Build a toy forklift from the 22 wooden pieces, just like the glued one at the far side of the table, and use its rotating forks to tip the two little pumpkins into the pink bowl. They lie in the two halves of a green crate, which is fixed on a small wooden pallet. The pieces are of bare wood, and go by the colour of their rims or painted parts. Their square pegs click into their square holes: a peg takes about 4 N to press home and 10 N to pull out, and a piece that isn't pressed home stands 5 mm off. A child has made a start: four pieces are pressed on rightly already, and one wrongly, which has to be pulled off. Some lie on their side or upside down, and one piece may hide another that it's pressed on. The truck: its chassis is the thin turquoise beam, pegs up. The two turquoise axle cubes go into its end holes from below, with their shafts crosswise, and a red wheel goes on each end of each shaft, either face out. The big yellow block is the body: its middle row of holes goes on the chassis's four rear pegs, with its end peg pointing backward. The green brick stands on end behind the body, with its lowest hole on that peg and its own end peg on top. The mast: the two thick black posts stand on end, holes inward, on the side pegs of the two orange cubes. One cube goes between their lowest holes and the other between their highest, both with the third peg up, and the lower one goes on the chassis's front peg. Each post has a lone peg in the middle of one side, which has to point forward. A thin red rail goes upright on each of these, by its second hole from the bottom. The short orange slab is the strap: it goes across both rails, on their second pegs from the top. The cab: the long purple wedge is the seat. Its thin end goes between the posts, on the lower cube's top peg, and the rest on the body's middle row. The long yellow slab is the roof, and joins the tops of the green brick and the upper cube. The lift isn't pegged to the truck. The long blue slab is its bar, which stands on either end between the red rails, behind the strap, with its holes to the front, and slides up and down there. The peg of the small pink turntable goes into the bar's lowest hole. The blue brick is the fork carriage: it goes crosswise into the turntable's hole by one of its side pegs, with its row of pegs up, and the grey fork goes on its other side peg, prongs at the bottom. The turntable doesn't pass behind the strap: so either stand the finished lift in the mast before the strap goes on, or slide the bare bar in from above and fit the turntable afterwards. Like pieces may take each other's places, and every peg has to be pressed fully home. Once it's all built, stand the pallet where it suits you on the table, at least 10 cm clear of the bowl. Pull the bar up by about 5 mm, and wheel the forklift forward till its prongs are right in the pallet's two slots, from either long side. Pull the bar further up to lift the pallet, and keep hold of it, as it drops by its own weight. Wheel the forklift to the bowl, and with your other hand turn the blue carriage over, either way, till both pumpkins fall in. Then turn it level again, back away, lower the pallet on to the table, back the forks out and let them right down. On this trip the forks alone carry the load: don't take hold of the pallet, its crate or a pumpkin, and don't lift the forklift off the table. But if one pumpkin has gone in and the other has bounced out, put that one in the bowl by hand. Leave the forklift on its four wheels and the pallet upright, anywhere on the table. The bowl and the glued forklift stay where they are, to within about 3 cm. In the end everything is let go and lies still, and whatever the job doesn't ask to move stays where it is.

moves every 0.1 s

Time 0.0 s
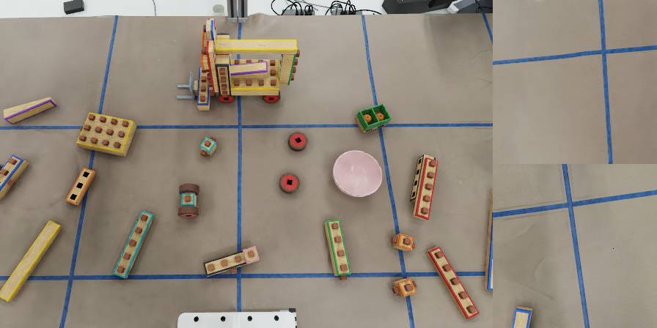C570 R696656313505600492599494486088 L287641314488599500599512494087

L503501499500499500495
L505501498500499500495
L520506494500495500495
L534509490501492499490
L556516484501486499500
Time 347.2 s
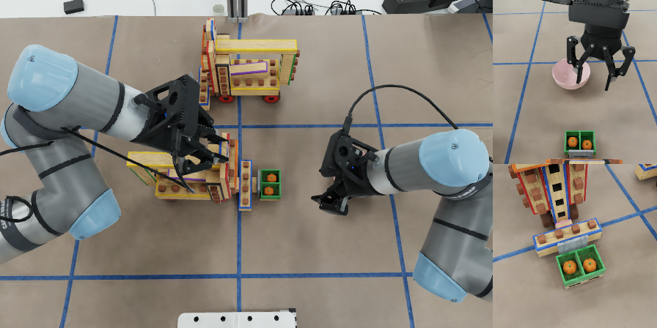C570 R543671299460591515535500594064 L493639306566575501499502400032

R507497494515495499500 L499492500
R512494489525492499500 L499486500
R520491482541487497500 L499477500
R527487477554482496500 L500469500
R532483472565479495500 L500463500
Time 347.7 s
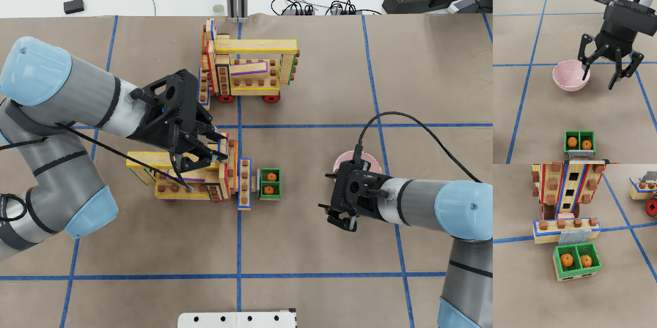C570 R546670297460585533527476593064 L492636306565576501499502400032

R536479469571477495500 L501459500
R536478469570478495500 L500457500
R538479469568480495500 L500457500
R535483473555485496500 L500457500
R531487479542490496500 L500457500
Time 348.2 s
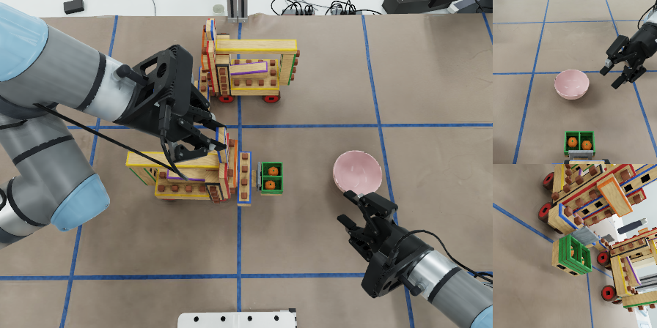C570 R554665288448548571505419559064 L492624306566576501499502400032

R524493486527494497500 L503460500
R515496492516497498500 L506463500
R508498495508499499500 L514472500
R504499498504499500500 L521479500
R502500499 L530486499
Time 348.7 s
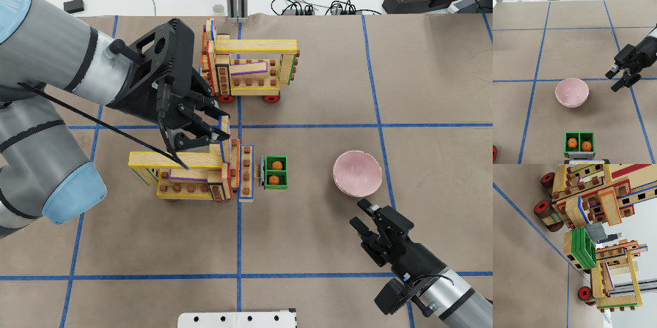C570 R559663285446532577500408539064 L495613306566576501499502400032

L537491499
L542496499
L544497499
L546498499
L546498499
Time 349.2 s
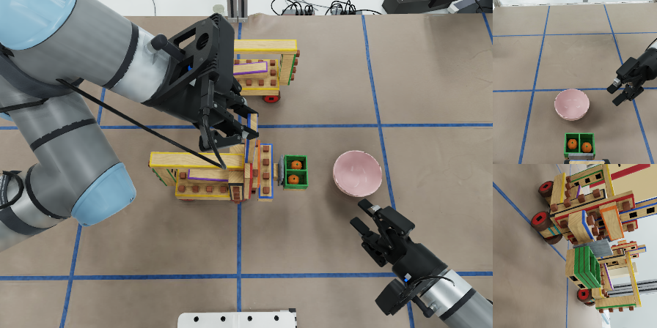C570 R560663285445531577500407538064 L507612306566575501499502400032

L547499499
L547499499
L547499499
L547499499
L547499498
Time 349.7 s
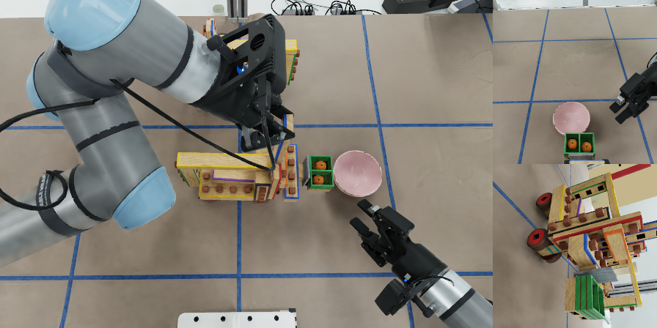C570 R560663285445532577500408538064 L521612306566575501499502400032

L547499498
L547499498
L547499498
L544499499
L542499499
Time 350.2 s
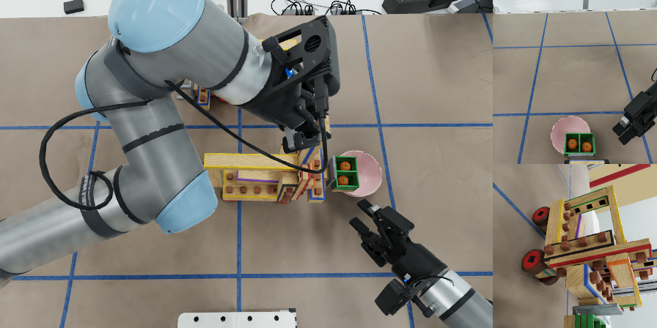C570 R559663285445532577500408538064 L534612306566575501499502400032

L534499499
L527499499
L517499499500500499490
L509499499500500498490
L504499500
